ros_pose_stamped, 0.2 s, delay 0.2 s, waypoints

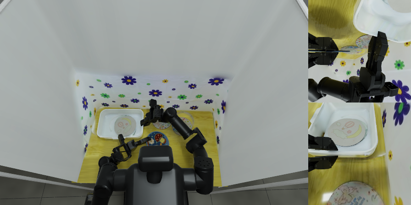R 443 83 69, 2 47 -88, -2 -88 -47, 14. L 304 36 124, 44 -83 -35, 10 -34 93, 5. Camera -85 -5 1349, 49 0 -87, -3 -100 -1
right_pose: {position: {x: 0.4434, y: 0.0828, z: 0.0688}, orientation: {x: -0.970, y: 0.011, z: -0.005, w: 0.242}}
right_gripper: {position: 0.0144}
left_pose: {position: {x: 0.3040, y: 0.0360, z: 0.1241}, orientation: {x: 0.805, y: 0.171, z: 0.157, w: 0.547}}
left_gripper: {position: 0.0045}

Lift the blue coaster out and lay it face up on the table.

right_pose: {position: {x: 0.4436, y: 0.0839, z: 0.0688}, orientation: {x: -0.970, y: 0.017, z: -0.004, w: 0.243}}
right_gripper: {position: 0.0069}
left_pose: {position: {x: 0.2939, y: -0.0753, z: 0.1065}, orientation: {x: 0.818, y: 0.115, z: 0.099, w: 0.555}}
left_gripper: {position: 0.0000}
